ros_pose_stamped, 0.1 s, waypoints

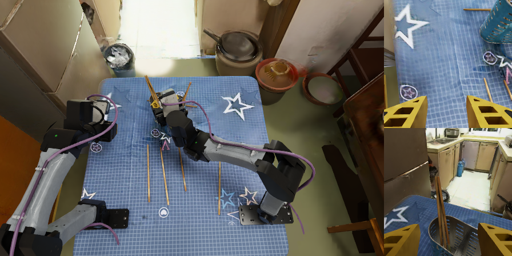R 359 61 256, 92 36 -12, 37 -93 4, 50. L 284 267 208, 60 -9 -80, -15 -99 0, 33. Camera -110 -19 920, 47 -2 -88, -3 -100 1
right_pose: {position: {x: 0.3591, y: 0.0609, z: 0.2562}, orientation: {x: -0.733, y: -0.153, z: -0.653, w: 0.112}}
right_gripper: {position: 0.0497}
left_pose: {position: {x: 0.2840, y: 0.2668, z: 0.2076}, orientation: {x: 0.945, y: -0.070, z: 0.318, w: 0.023}}
left_gripper: {position: 0.0334}

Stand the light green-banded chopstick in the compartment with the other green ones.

finished: true
